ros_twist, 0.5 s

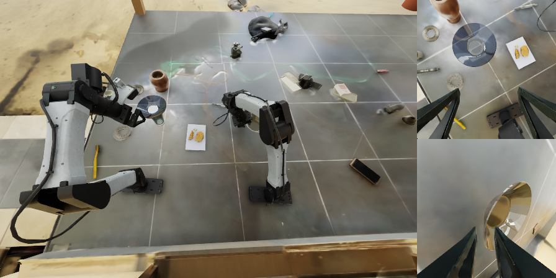R 378 -210 36, 9 -54 -84, 17 -82 55, 31. L 234 316 261, 42 -18 -89, -38 -92 1, 98. Camera -95 1 750, 45 1 -89, 7 -100 3

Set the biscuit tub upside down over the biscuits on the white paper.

right_twist: {linear: {x: 0.000, y: -0.001, z: 0.003}, angular: {x: 0.00, y: 0.00, z: 0.00}}
right_gripper: {position: 0.026}
left_twist: {linear: {x: 0.000, y: 0.000, z: 0.000}, angular: {x: 0.00, y: 0.00, z: 0.00}}
left_gripper: {position: 0.098}
